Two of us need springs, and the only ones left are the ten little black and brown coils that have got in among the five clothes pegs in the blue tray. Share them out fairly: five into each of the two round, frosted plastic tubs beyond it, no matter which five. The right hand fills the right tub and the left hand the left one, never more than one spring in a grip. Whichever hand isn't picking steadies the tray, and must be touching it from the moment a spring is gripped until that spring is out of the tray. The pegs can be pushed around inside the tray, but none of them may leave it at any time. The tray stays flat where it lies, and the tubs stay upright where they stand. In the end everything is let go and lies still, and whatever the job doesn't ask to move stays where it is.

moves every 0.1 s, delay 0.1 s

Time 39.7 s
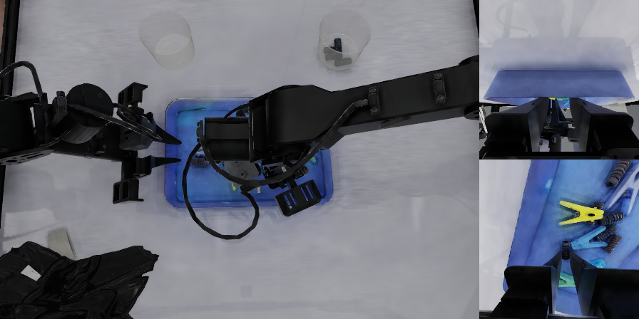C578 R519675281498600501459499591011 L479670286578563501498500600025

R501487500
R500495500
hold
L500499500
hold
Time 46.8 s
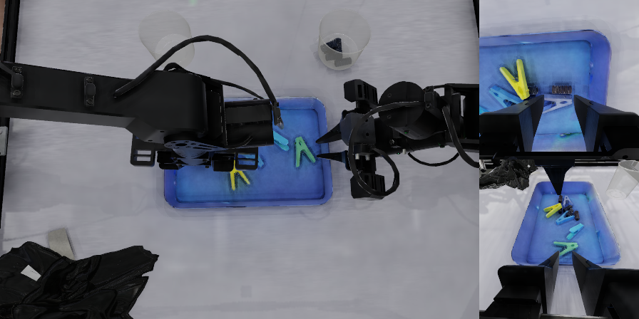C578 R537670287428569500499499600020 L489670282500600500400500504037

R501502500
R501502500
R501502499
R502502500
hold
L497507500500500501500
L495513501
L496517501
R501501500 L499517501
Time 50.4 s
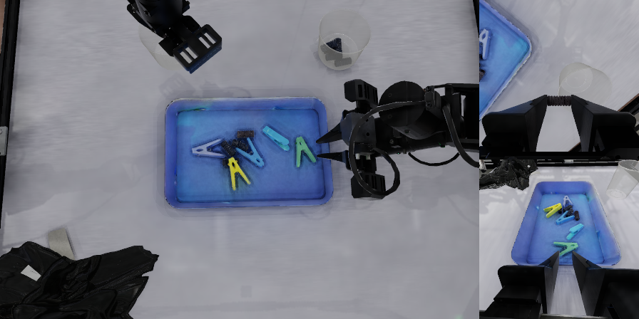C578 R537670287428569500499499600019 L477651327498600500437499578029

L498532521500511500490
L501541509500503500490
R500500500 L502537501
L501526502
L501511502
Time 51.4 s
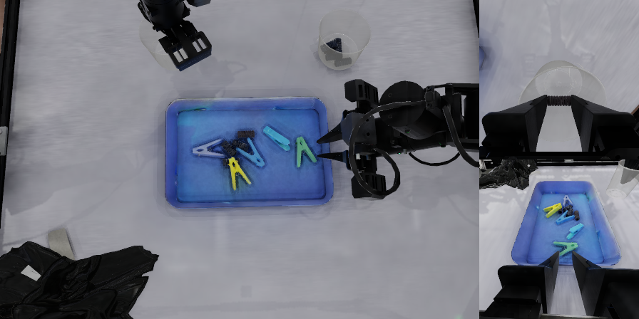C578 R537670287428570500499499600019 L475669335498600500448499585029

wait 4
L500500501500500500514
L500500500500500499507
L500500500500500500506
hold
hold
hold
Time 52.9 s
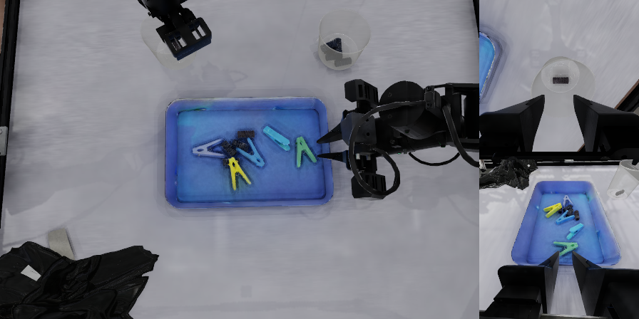C578 R537670287428570500499499600019 L476656334497600500447499585035

L528491461499473499500
R499500500 L536505451499468499500
L538509448499468499500
L539511447500468499500
R500500500 L539512447499467498500
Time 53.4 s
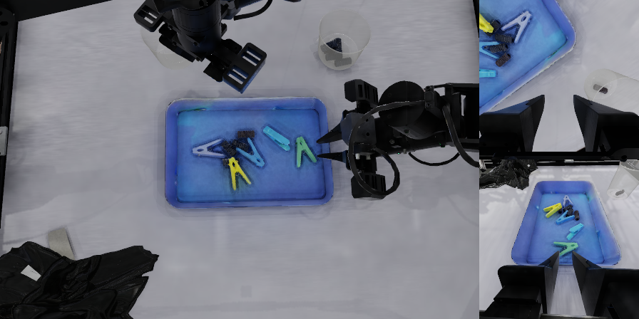C578 R537670287428570500499499600019 L492654313497600500415497553035

L534520455499466498500
L529528464499466498500
R500501500 L517529479500475499500
L508524492500483499500
L502512500500493500500
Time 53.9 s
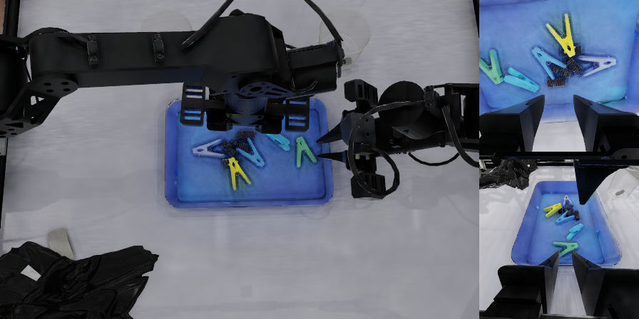C578 R537670287428570500499499600019 L506666296499600500400499504035

L500504500
hold
hold
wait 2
L501505500
L502511499500498500500
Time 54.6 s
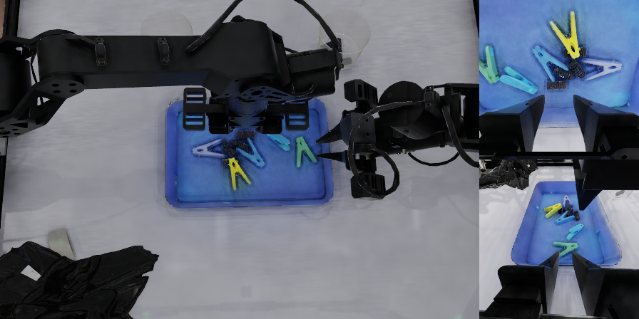C578 R537670287428569500499499600019 L506668296499600500400499500035

L502514499
L502514500
L501514500
L500514500
L500510500
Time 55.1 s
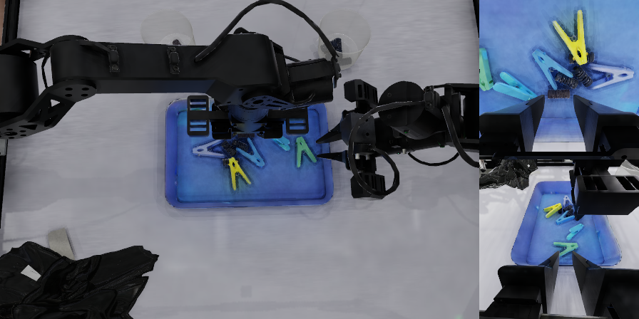C578 R537670287428569500499499600019 L507675296499600500400499498035

L500507500
R500500500 L500504500
L500502500
L499501500
hold
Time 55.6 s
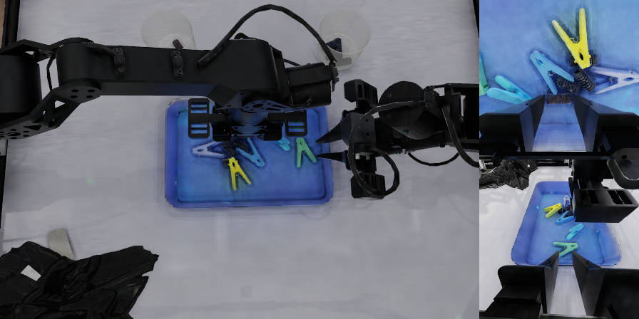C578 R537670287428569500499499600019 L507677296499600500400499498035

L499501500500500500465
L500501500500500500465
L500500500500500500472
L500499500500500500472
L500500500500500500472
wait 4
L499485500
L498470500
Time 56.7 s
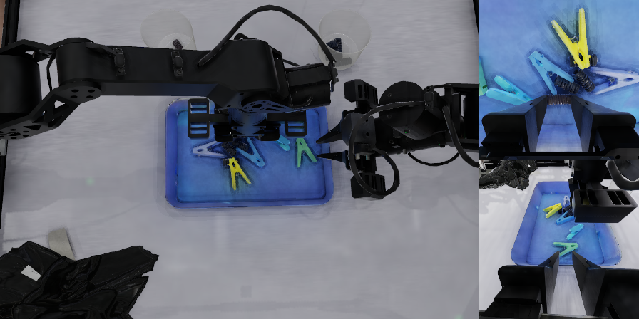C578 R537670287428569500499499600019 L507677296499600500400499498029

L488461513500510501490
L480462525501520501490
L471468539501529501490
L467473546501533501490
L464476549501535501490
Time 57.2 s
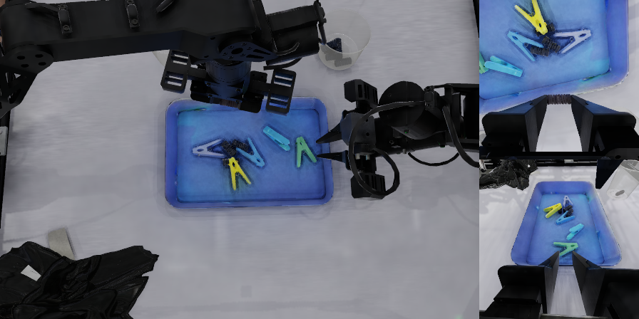C578 R537670287428569500499499600019 L498659306498600500404498527029

L464477549501534500490
L463483549501535501490
L463488549501537501490
L472505538501529501490
L480519528500520500490
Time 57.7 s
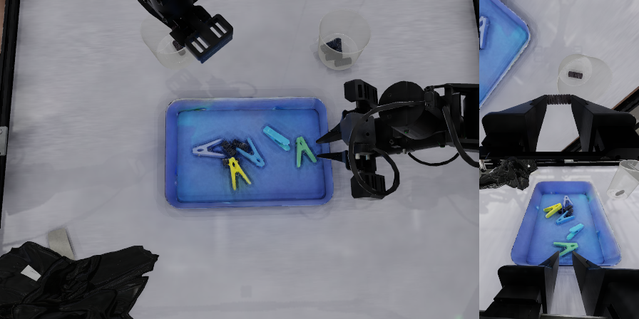C578 R537670287428569500499499600019 L479651330498600500437499577029

L491535514500509500490
R500499500 L498542506
L502536501
L501526501
L500512500
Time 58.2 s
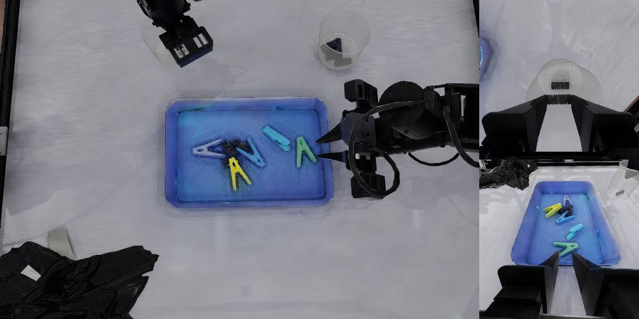C578 R537670287428569500499499600019 L476667335499600500447499585029

L499505500
hold
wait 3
L500500500500500500514
L500500500500500500507
L500500500500500500506
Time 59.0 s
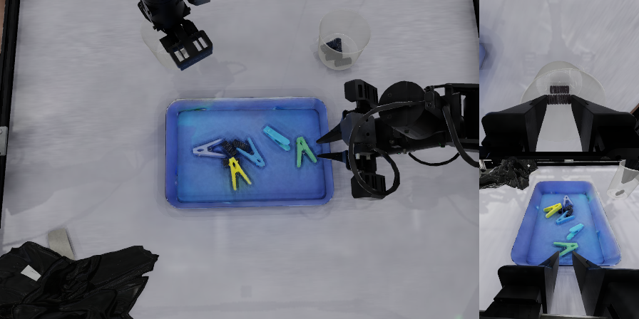C578 R537670287428569500499499600019 L475669335498600500447499585033

hold
hold
hold
L500483499
L499466499
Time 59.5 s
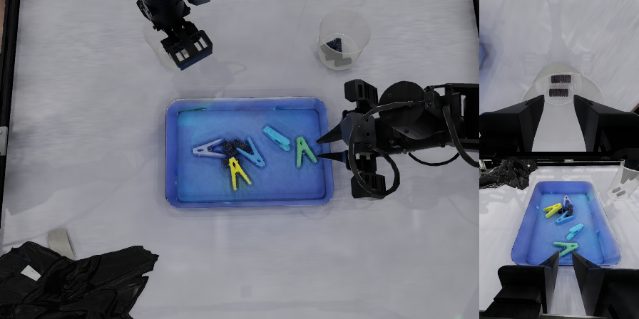C578 R537670287428569500499499600019 L475668335499600500447499585036

L501456494500502501500
L503457489500505501500
L512474471500519500500
L518492458501532500500
L525506444500539501500
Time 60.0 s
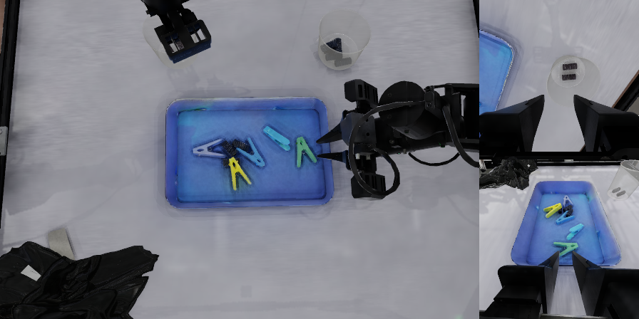C578 R537670287428569500499499600019 L479651328498600500462499593036

L526510441500539500500
L528513439500540500500
L528514439500541500500
L523521451500540501500
L518529462500538500500
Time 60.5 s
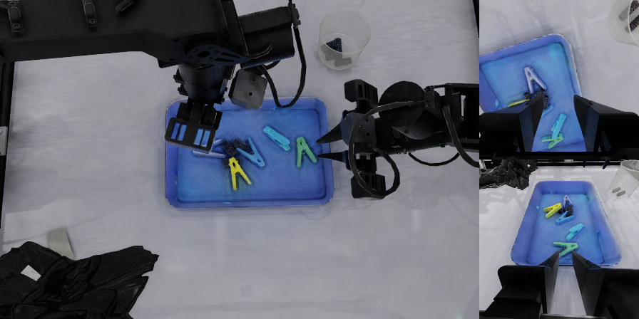C578 R537670287428569500499499600019 L493657299498600501531500595036

L510529480500528500500
L505524492500520500500
L502513499500509500500
L500504500
hold
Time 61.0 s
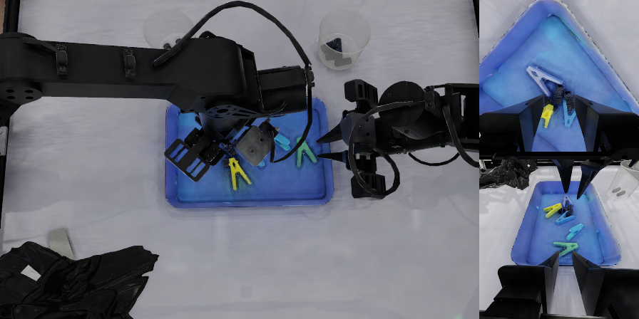C578 R537670287428569500499499600019 L496668292498600500564501577036

hold
hold
hold
R500501500 L501506500500500500486
L501511500500500500486
L501514500500500500492
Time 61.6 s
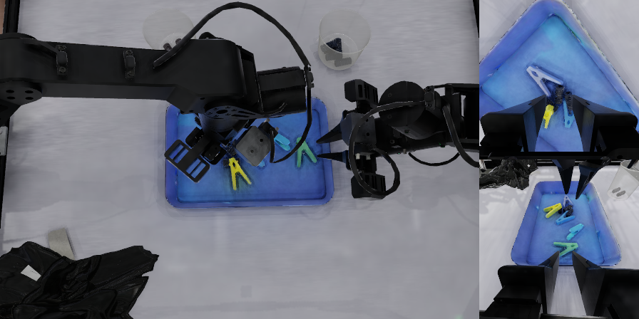C578 R537670287428569500499499600019 L496669292498600500564501577027

L500515500
L500514500
L500513500
L500511500
R500500500 L500508500
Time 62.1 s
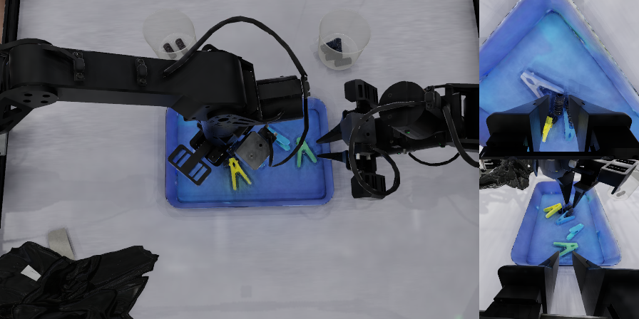C578 R537670287428569500499499600019 L496676292498600500564501577023

L500504500
R499499500
hold
hold
hold
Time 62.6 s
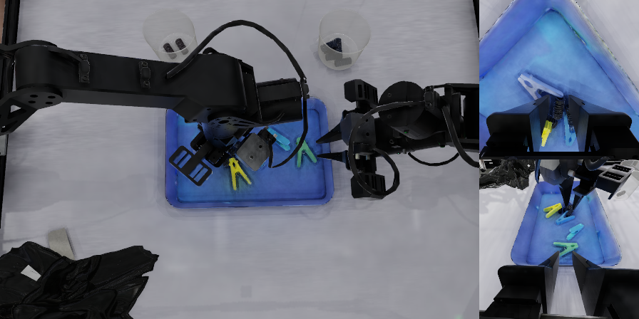C578 R537670287428569500499499600019 L496677292498600500564501577023

hold
hold
L499500500500500500477
L500500500500500500477
L500500500500500500489
L501499500500500500489
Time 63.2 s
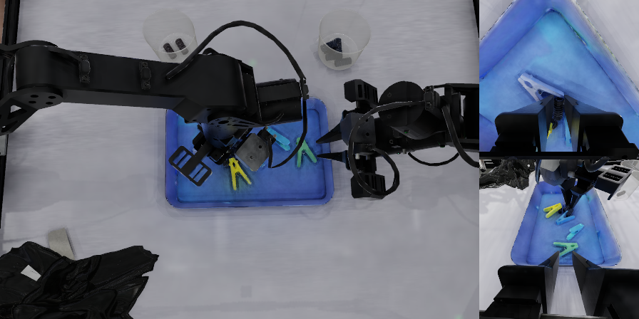C578 R537670287428569500499499600019 L496678292498600500564501577012

L500500500500500500489
hold
hold
hold
hold
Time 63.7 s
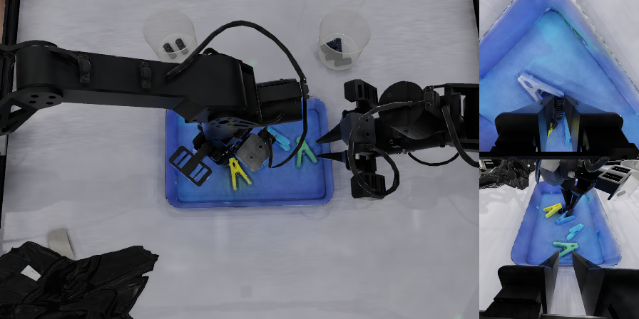C578 R537670287428570500499499600019 L496678292498600500564501577012

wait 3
L499485500
L498470500
L491460515500496500490
L485461529500491501490
L480467544500487500490
L477472550501485500490
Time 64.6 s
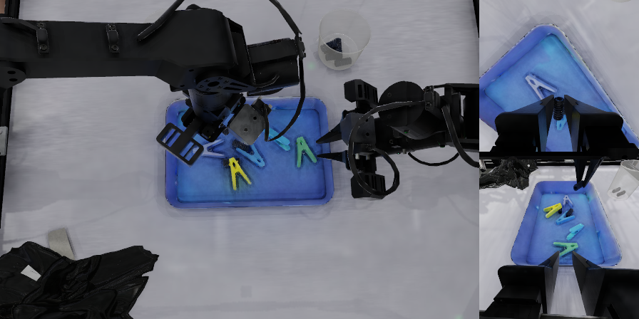C578 R537670287428570500499499600019 L492662299498600500558502582012

L474475554501485500490
L474475555500485500490
L475482554500484500490
L475489554500483499490
L481508541501488500490
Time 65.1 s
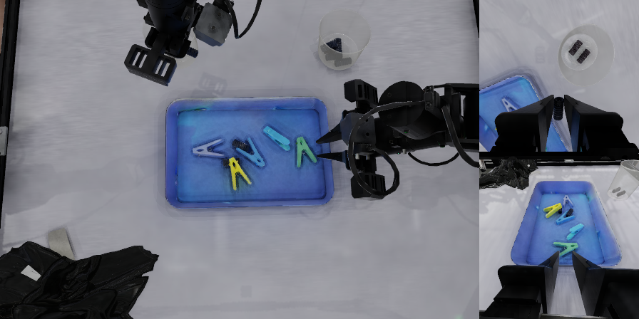C578 R537670287428570500499499600019 L479651326498600500533501594012

L488524529500493500490
L495538513
L499544505
L501537500
L501527501
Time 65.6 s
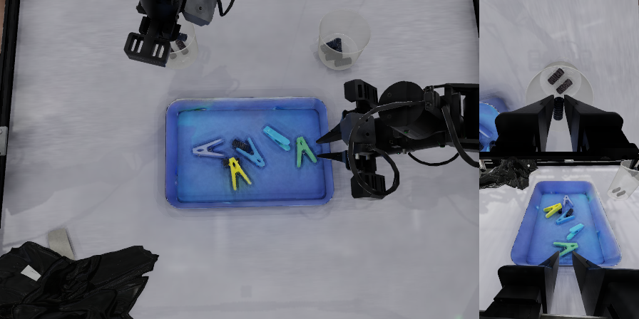C578 R537670287428570500499499600019 L474665335498600500524501597012

L501512501
L500504500
hold
hold
hold
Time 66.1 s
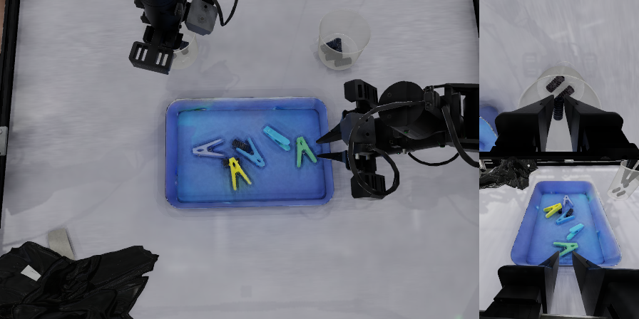C578 R537670287428570500499499600019 L474670335498600500524501597012

hold
L500500500500500500514
L500500500501500500511
L500500500500500500509
hold
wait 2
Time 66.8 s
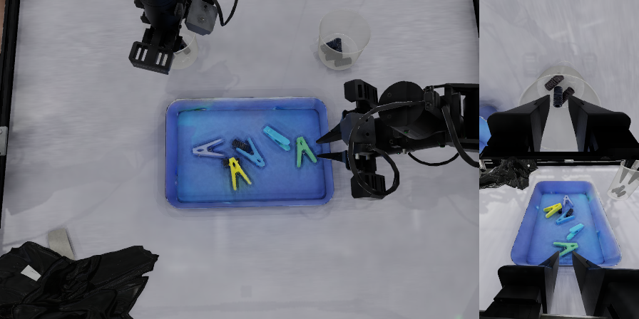C578 R537670287428570500499499600019 L474670335498600500524501597022

L500484499
L499467499
L501454495
L504451491500501500500
L514469473500506500500
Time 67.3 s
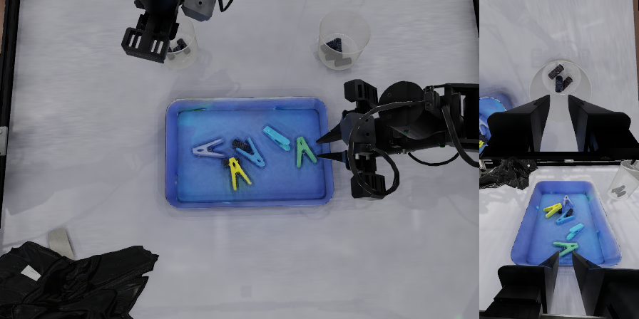C578 R537670287428570500499499600019 L475657334498600499525501597022

L523490456500510500500
L531505445500512500500
L532510443500511500500
L533513442500511500500
L533513441500511500500
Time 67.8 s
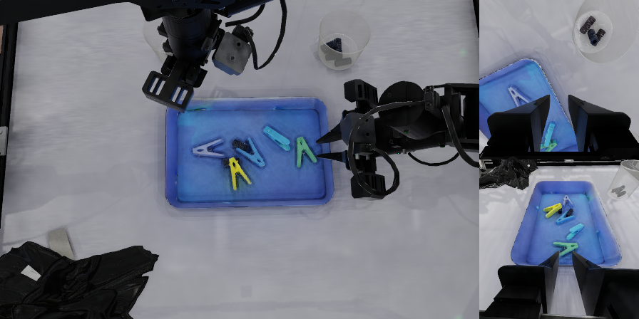C578 R537670287428570500499499600019 L488654312498600500541501591022

L529520449500512500500
L525528457500512500500
L514530477499509500500
L506525490499506500500
L501513499
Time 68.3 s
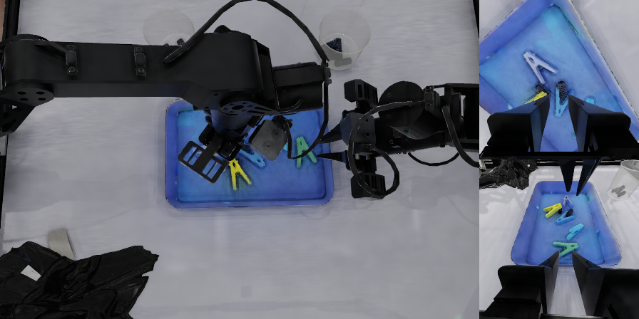C578 R537670287428570500499499600019 L500666292498600500557501582022

L501505500
hold
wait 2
L501505500
L501512500
L501515499
